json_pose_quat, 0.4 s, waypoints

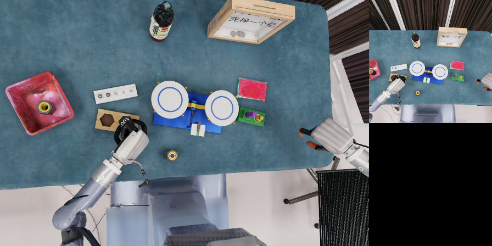R 325 -376 151, -19 18 -97, 72 69 -1, 27, tips -13 97 121, -27 126 139, -29 76 89, -43 78 74, -58 79 61. L 387 222 74, 61 13 -79, 39 -91 15, 40, tips 7 92 124, 26 125 144, 23 80 76, 40 82 68, 57 81 60. Camera 350 246 894, 5 -25 -97, -3 -97 25
{"right": {"position": [0.325, -0.376, 0.151], "rotation": [0.122, -0.389, -0.912, -0.048], "gripper": 0.027, "thumb": [-0.013, 0.097, 0.121], "index": [-0.027, 0.126, 0.139], "middle": [-0.029, 0.076, 0.089], "ring": [-0.043, 0.078, 0.074], "little": [-0.058, 0.079, 0.061]}, "left": {"position": [0.387, 0.222, 0.074], "rotation": [0.006, 0.921, 0.212, 0.327], "gripper": 0.040, "thumb": [0.007, 0.092, 0.124], "index": [0.026, 0.125, 0.144], "middle": [0.023, 0.080, 0.076], "ring": [0.040, 0.082, 0.068], "little": [0.057, 0.081, 0.060]}}

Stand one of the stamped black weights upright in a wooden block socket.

{"right": {"position": [0.325, -0.375, 0.151], "gripper": 0.032, "index": [-0.027, 0.125, 0.139]}, "left": {"position": [0.392, 0.220, 0.067], "rotation": [0.020, 0.912, 0.204, 0.356], "gripper": 0.000, "thumb": [0.007, 0.091, 0.124], "index": [0.026, 0.126, 0.144]}}
